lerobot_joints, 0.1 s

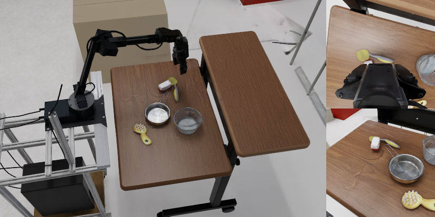R joints 10 23 -14 -1 75 -3, 403 64 154, 10 -1 -100, 21 -98 3, 51. Camera 166 -815 1091, 11 59 -80, 98 -19 0
{"j1.pos": 9.6, "j2.pos": 23.0, "j3.pos": -14.4, "j4.pos": -1.1, "j5.pos": 75.3, "j6.pos": -2.9, "grip.pos": 100}

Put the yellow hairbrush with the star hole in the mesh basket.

{"j1.pos": 9.1, "j2.pos": 22.3, "j3.pos": -13.6, "j4.pos": -0.7, "j5.pos": 74.9, "j6.pos": -0.9, "grip.pos": 100}
